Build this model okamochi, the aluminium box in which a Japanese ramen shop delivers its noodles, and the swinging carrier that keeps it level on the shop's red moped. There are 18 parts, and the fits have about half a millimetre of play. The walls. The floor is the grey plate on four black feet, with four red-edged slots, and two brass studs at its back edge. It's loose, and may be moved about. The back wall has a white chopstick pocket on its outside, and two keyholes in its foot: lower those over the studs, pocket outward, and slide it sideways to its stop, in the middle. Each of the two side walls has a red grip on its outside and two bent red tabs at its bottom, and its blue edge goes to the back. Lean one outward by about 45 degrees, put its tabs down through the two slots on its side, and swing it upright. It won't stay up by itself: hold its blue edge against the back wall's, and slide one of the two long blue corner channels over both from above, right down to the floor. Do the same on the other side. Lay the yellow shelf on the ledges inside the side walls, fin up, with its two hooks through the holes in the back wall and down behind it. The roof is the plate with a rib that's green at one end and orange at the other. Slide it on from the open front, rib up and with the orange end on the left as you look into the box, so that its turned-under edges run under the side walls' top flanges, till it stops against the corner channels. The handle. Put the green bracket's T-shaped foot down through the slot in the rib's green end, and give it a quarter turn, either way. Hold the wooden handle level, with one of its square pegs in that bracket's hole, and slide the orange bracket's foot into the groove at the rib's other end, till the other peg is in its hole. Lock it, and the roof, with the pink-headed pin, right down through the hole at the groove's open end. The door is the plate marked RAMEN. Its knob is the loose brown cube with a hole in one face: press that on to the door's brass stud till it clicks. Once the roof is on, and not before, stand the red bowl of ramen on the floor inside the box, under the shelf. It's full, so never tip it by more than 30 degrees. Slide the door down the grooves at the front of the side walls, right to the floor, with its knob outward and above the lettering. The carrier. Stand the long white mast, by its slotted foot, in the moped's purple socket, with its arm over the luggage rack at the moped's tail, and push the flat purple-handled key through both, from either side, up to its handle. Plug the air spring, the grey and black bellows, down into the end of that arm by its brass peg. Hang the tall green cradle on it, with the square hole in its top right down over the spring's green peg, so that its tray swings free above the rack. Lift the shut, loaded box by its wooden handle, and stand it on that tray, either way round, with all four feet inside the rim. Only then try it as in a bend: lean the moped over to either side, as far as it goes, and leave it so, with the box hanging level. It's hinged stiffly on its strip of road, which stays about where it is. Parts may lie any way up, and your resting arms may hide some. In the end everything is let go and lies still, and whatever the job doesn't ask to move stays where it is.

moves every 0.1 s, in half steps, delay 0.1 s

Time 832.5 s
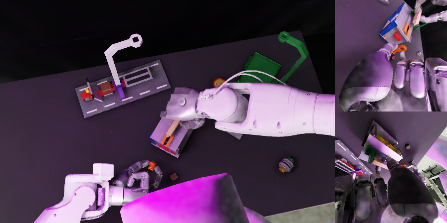C572 R507727317495600504583506445014e600639290 L491731289550532580586494449018e408688200

L523474544502506499490
L517498528e499494543
L511512520e494484538
L501510511
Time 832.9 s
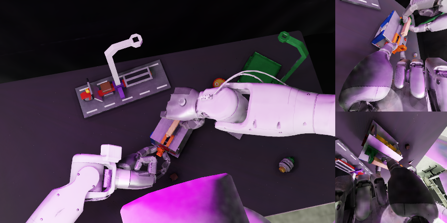C572 R507727317495600504583506445014e600639290 L495730296553531579584494446018e409689208

hold
hold
hold
R499500502499496498490 L502500501499500498490
R499500502497492495490 L504500501497500495490
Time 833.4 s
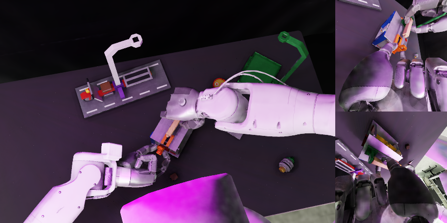C572 R507727317495600503584506446014e600639290 L495730296553530579584493447018e409689210

hold
Le494488509
Le492488508
hold
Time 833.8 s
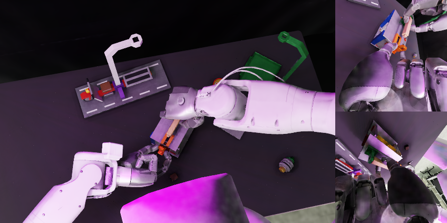C572 R507727317497600503585504448014e599639291 L496730296553530579584492446018e409688211

hold
hold
hold
hold
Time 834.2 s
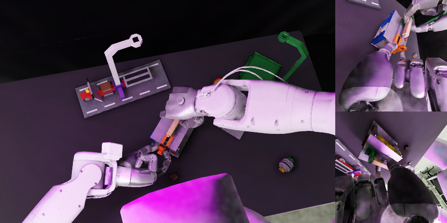C572 R507727317497600502585504448014e599639291 L496730296554530579584491446018e408688211

hold
hold
hold
L498500499
L502500507
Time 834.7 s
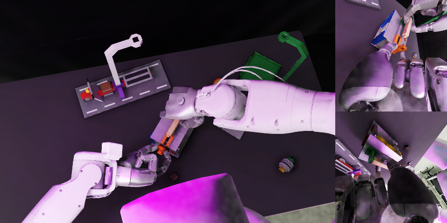C572 R507727317497600502585504448014e599639291 L496730296553530579584491446018e408687212

L507500512e496486524
L509500513e494482529
L504500516
L504500509
